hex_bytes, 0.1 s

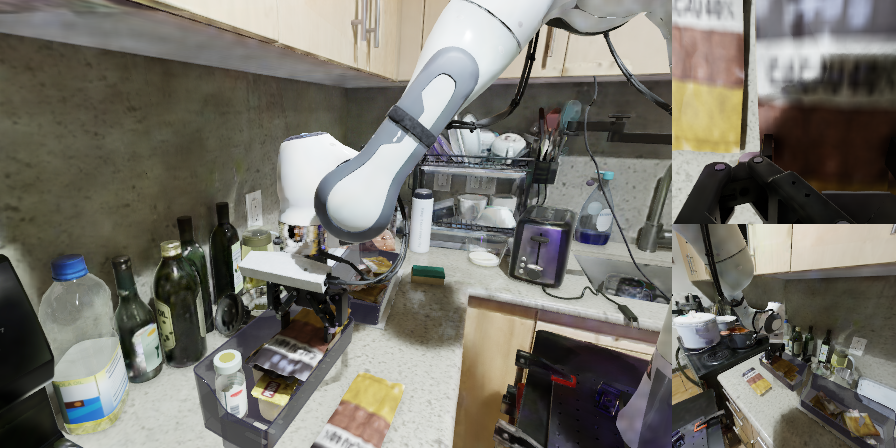R -50 381 534, -1 100 -2, -92 0 39, 78. Camera 487, 0 31 95, 100 -1 0

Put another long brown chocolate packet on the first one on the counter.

87C70D8277EF809815386
